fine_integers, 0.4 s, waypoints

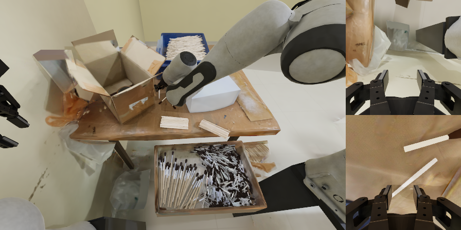R 636 76 24, 51 31 -80, -43 90 7, 34. L 246 471 287, 0 0 -100, -100 6 0, 46. Camera -5 150 561, 61 -15 -78, -23 -97 0
63553,7583,2410,-5259,24708,2704,3401,24569,47064,28707,21519,-22848,17,4570

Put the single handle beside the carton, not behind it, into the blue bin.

63961,7766,2385,-5299,24805,2668,3394,24577,47085,28678,21595,-22844,65,4586
